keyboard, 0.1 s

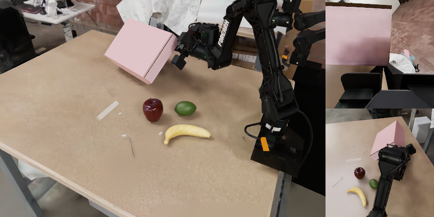R 63 438 978, -65 8 76, 54 -66 53, 2. Camera 617, 1 63 78, 100 -2 0

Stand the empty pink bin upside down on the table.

> d7 f11 w7 k3 q1 j3 x2
